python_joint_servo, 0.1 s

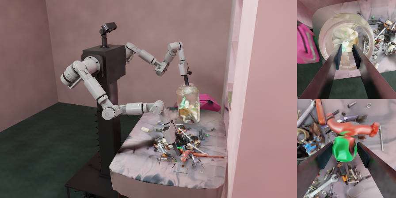R joints -48 85 78 -59 10 75 6, 642 -291 64, 42 1 -91, 4 -100 0, 52. L joints -147 -82 126 -93 -38 119 -45, 545 332 305, 24 -6 -97, -2 -100 6, 23. Camera 950 -1676 919, -32 88 -34, 94 34 0
right.servo_j([-0.844, 1.482, 1.353, -1.034, 0.167, 1.311, 0.107])
right.gripper.move(0.052)
left.servo_j([-2.571, -1.434, 2.195, -1.615, -0.656, 2.084, -0.781])
left.gripper.move(0.023)

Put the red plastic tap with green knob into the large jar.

right.servo_j([-0.840, 1.481, 1.352, -1.057, 0.164, 1.336, 0.118])
right.gripper.move(0.045)
left.servo_j([-2.602, -1.441, 2.187, -1.608, -0.670, 2.110, -0.793])
left.gripper.move(0.044)
